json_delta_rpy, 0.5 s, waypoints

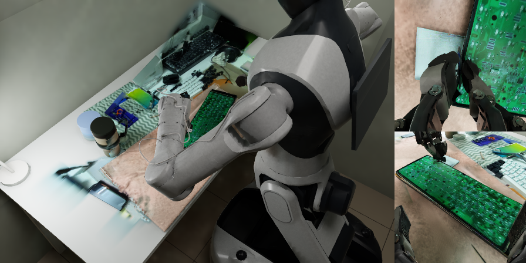R 273 -186 134, 61 78 -11, 79 -61 1, 119. L 378 71 53, 17 -36 -92, -89 -45 1, 3. Camera -203 769 1107, 38 -53 -76, -81 -59 0

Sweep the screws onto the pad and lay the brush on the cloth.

{"right": {"position": {"x": -0.1, "y": 0.0, "z": 0.0}, "rotation": {"roll": 0.1, "pitch": 0.0, "yaw": 0.0}, "grip": 1.00}, "left": {"position": {"x": -42.4, "y": -47.8, "z": 20.1}, "rotation": {"roll": 0.4, "pitch": -0.1, "yaw": 12.4}, "grip": 0.00}}
